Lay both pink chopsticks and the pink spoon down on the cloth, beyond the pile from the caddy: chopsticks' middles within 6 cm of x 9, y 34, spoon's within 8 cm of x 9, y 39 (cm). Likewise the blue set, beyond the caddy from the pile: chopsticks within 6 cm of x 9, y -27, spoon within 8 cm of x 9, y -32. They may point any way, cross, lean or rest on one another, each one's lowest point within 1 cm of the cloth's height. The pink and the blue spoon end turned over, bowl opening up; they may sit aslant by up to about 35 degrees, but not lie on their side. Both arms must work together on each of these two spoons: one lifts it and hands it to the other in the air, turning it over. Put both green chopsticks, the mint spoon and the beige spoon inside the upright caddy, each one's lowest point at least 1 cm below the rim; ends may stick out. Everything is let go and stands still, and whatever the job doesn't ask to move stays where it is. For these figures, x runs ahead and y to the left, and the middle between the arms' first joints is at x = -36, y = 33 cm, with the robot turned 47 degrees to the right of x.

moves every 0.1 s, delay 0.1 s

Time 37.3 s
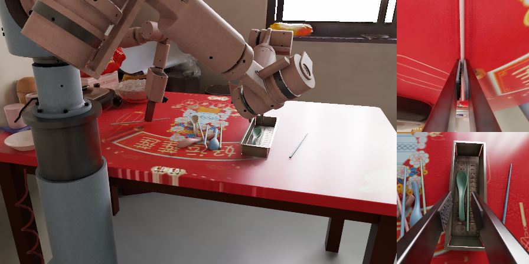C523 R550603521515584553597499474030e528550409 L453620564476597494531501405003e411555599

L500506500e495518488
L500506498
L500503499500499499514
L500501500500499499512
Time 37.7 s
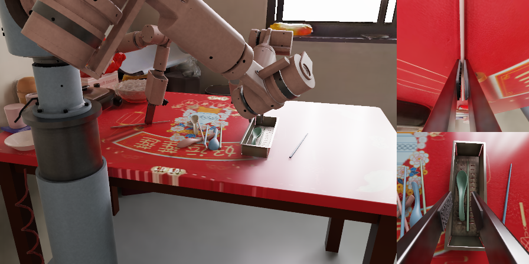C523 R550603521515584553597499474030e528550409 L453623564477597494531501405007e410559596

hold
hold
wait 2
L500492500
L500485500
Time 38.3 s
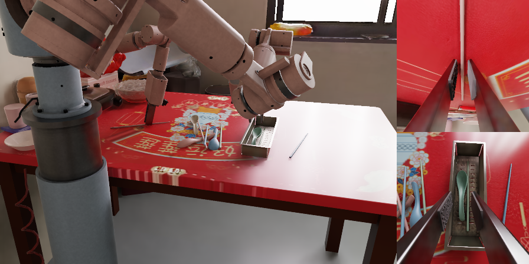C523 R550603521515584553597499474030e528550409 L452622563477597493531501405015e410559596

L499475500500501500514
L500466500500501500514e511493499
L501463500500500500505e513491499
L502463499
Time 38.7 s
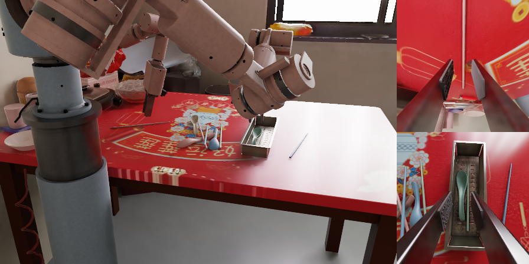C523 R550603521515584553597499474030e528550409 L452611564476597493531501405029e413557596

L502478500
L502494500
hold
hold
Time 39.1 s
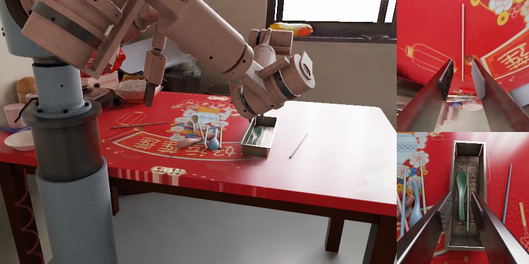C523 R550603521515584553597499474030e528550410 L453603564477597493531501405029e416553597

R496502503499499500500e497499506
R485509512495497501500e489494522
R468516521490494503500e479487540
R451519524487491503500e470481550
R441517521487489503500e465478549
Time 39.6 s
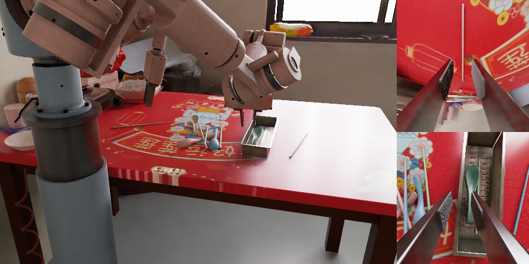C523 R541609525510589544598498480030e522547420 L453604564477597493531501405029e416553597

R443513513488489503500e467480541
R461508507492493502500e477485526
R483502504497497501500e490493511
R496499502
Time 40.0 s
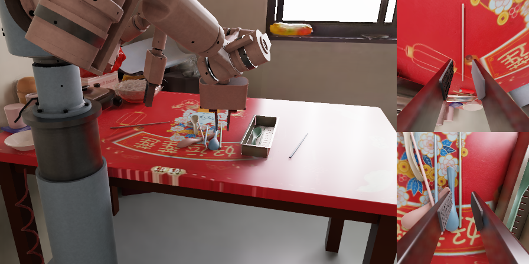C523 R522614529502595531600500493030e511540434 L453604564477597493531501405029e416553597

hold
hold
hold
R500504500500500500482
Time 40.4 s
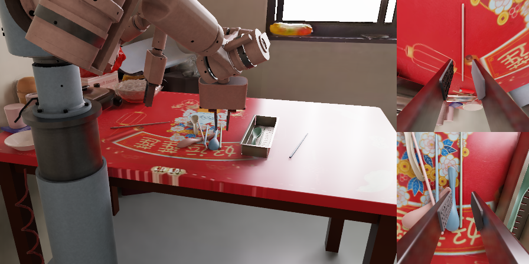C523 R522614529502595531600500493030e510539434 L453604564477597493531501405029e416553597

R500507501500500500482
R501508501500500500493
R501507500
R500506500
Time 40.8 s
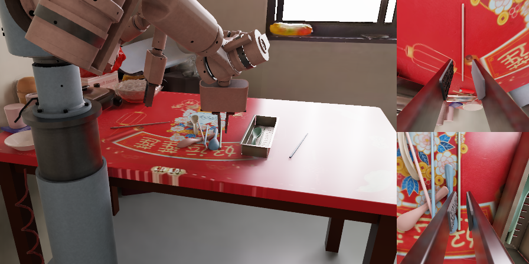C523 R523616529503595530600499493014e510540435 L453604564477597493531501405029e416553597

R500506501
R500505501
R499505500
R499505500
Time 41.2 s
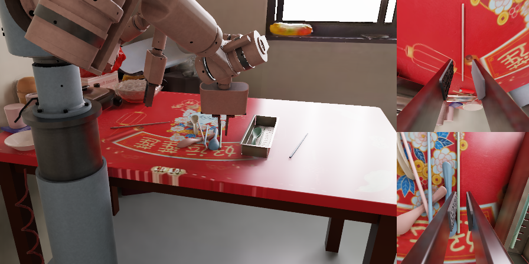C523 R523619529503595531600500493014e510540435 L453604564477597493531501405029e416553597

R500504500e502496501
R500503500e502496501
R501503500
R500503500
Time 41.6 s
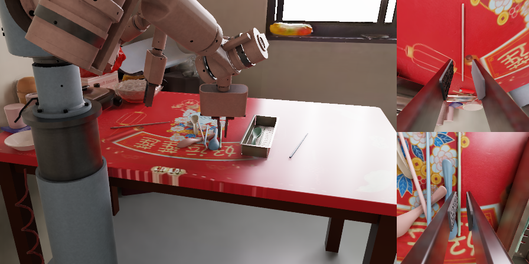C523 R523620529502595531600500493014e510540435 L453604564477597493531501405029e416553597

R500503500
R500502500
R499502500
R499503500
